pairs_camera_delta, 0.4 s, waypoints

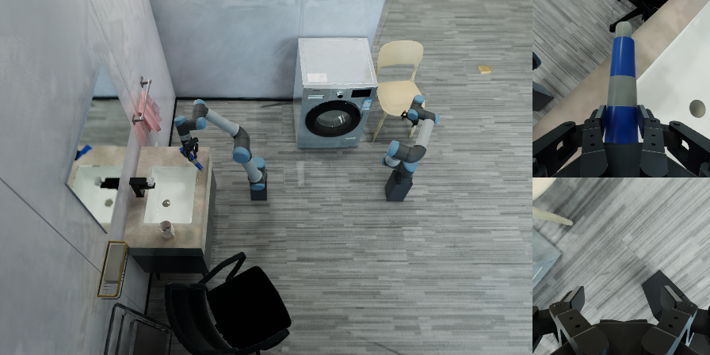R 1144 -439 3386, -1 53 85, 73 59 -35, 85. L -500 -134 2838, 19 81 56, -73 49 -47, 35. Camera 3286, 0 -51 -86

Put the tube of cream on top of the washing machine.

R: position x=+0 y=+0 z=+0 | L: position x=-39 y=-178 z=+91 rotation rx=+5.8 ry=+21.3 rz=+34.1 grip=-35
